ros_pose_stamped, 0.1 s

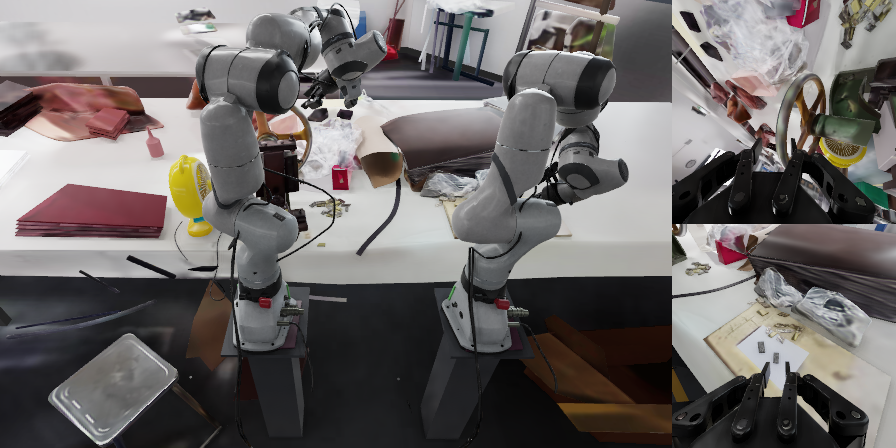R 371 -554 90, 49 42 -77, 66 -75 2, 28. L 562 204 399, 39 64 -66, -91 15 -39, 50. Camera -724 101 966, 75 0 -66, 0 -100 0
right_pose: {position: {x: 0.3707, y: -0.5541, z: 0.0903}, orientation: {x: -0.878, y: -0.337, z: -0.321, w: 0.113}}
right_gripper: {position: 0.0277}
left_pose: {position: {x: 0.5622, y: 0.2038, z: 0.3991}, orientation: {x: -0.644, y: 0.644, z: 0.096, w: 0.401}}
left_gripper: {position: 0.0496}

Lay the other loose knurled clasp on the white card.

right_pose: {position: {x: 0.3639, y: -0.5471, z: 0.0982}, orientation: {x: -0.882, y: -0.330, z: -0.316, w: 0.119}}
right_gripper: {position: 0.0279}
left_pose: {position: {x: 0.5544, y: 0.2109, z: 0.4024}, orientation: {x: -0.640, y: 0.653, z: 0.106, w: 0.391}}
left_gripper: {position: 0.0503}
